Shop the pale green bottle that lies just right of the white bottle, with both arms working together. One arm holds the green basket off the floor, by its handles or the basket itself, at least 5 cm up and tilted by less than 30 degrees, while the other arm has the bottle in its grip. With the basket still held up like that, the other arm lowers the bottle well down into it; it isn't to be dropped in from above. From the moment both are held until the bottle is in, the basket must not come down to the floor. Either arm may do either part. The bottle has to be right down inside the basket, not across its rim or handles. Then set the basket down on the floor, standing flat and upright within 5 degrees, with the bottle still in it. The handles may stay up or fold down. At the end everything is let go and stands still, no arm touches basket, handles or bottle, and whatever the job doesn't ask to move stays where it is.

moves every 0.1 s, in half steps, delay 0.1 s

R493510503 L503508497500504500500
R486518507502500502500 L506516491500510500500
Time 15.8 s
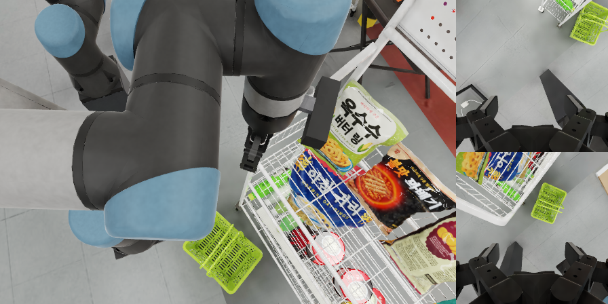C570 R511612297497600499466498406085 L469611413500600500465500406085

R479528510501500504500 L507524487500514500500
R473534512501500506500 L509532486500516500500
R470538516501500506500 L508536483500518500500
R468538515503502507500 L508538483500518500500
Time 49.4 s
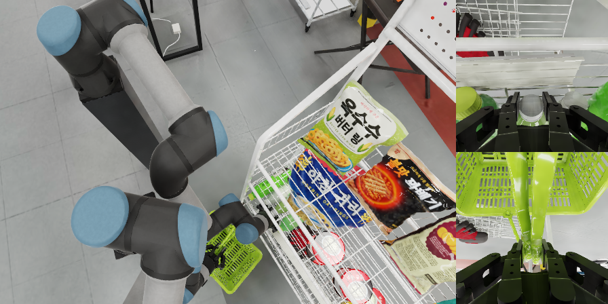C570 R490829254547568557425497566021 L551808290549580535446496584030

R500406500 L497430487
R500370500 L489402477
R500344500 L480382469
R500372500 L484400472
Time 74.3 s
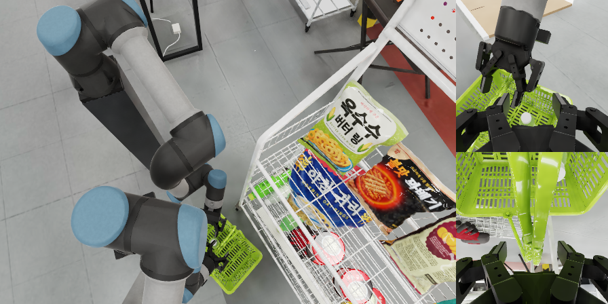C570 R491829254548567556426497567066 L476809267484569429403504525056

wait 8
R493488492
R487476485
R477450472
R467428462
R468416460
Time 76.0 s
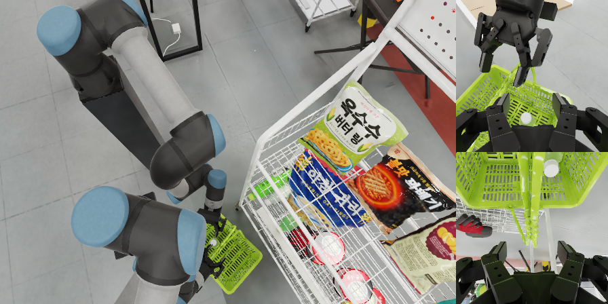C570 R486817249548567556426497567066 L476809267484569429403504525056

R493486492
R495492493
R497496495
R497498495
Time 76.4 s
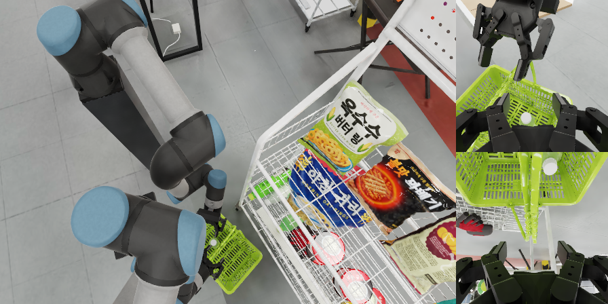C570 R486815248548567556426497567066 L476809267484569429403504525056

R499500496
hold
hold
hold
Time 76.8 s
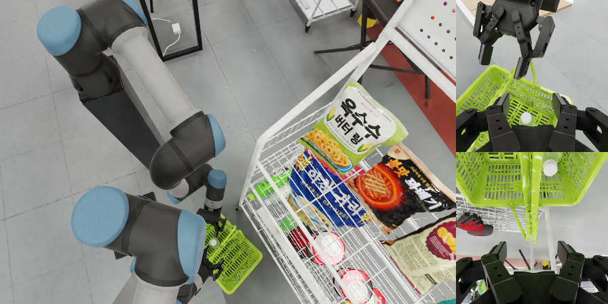C570 R485815247548567556426497567066 L476809267484569429403504525056

hold
hold
hold
hold
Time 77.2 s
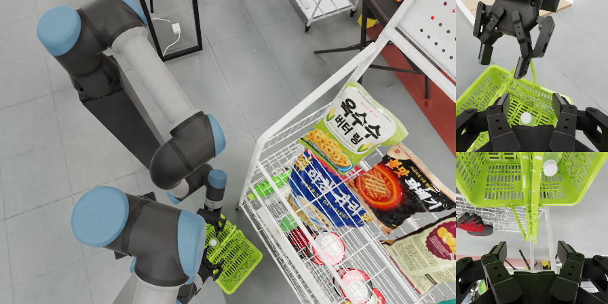C570 R485815247548567556426497567066 L476809267484569429403504525056

hold
hold
hold
hold
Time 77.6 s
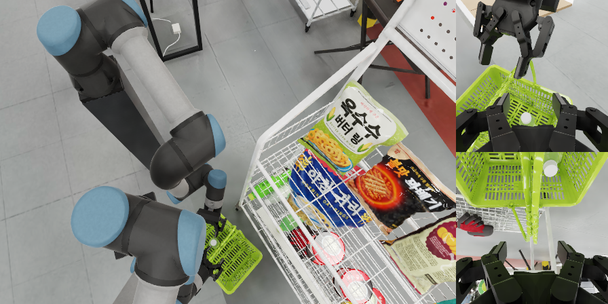C570 R485815247548567556426497567066 L476809267484569429403504525056

hold
hold
hold
hold
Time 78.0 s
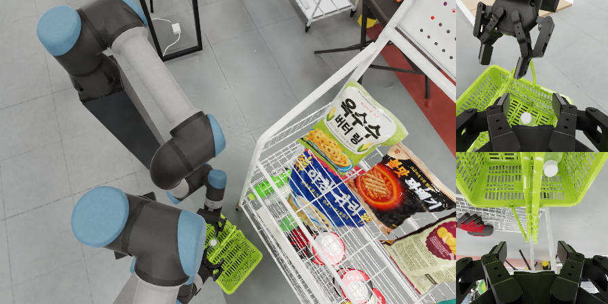C570 R485815247548567556426497567066 L476809267484569429403504525056

done
